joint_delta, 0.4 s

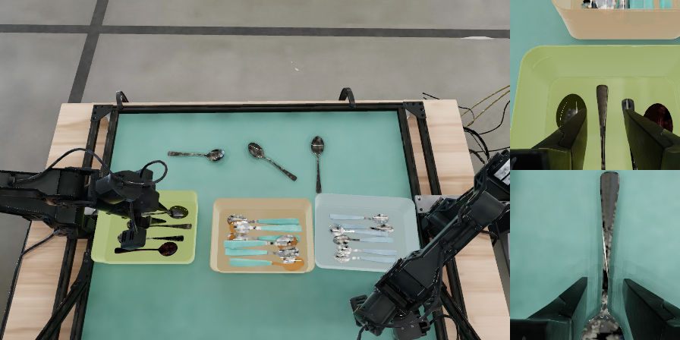R joints 45 90 48 -44 -17 -54, -217 -317 36, -25 -18 -95, -19 97 -13, 24. L joints 3 46 25 -33 1 2, 7 234 98, 1 -59 -80, -100 -1 0, 26. Camera -290 -16 1016, 42 2 -91, 0 -100 -2

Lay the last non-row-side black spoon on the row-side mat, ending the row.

R489512488519482489501 L500500500500500500501
